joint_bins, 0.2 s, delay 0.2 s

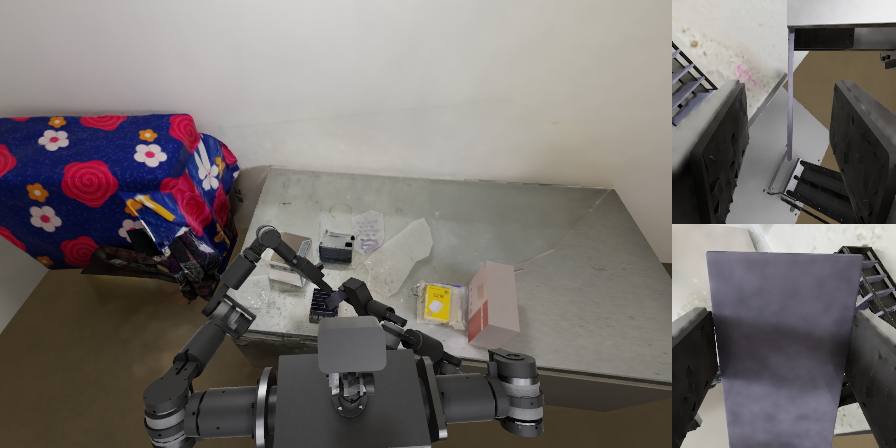R joints 122 -102 28 106 -2 -89 -58, 396 -31 182, 60 43 -67, -54 -40 -74, 46. L joints -144 -98 130 -66 -71 94 -6, 404 41 217, -31 -62 -72, -62 -43 65, 30. Camera -113 35 1246, 62 -4 -79, -5 -100 0

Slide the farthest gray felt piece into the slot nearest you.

130 129 127 128 129 128 130 118 128 128 127 128 127 128 128 89
